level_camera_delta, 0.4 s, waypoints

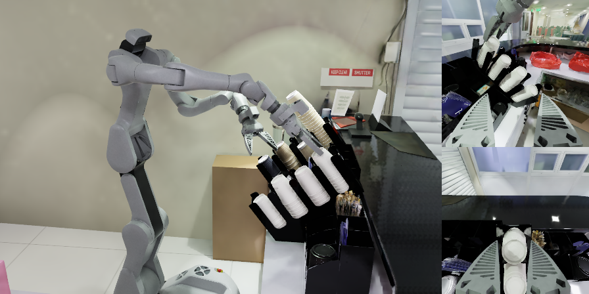R 395 607 1643, 74 66 -10, -14 0 -99, 73. L 195 698 1861, 32 50 -81, -93 1 -37, 119. Base. Camera 1018, 0 34 94, 100 0 0

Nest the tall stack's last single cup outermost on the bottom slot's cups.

R514518498500500500495 L500500500500500500501 B500500500
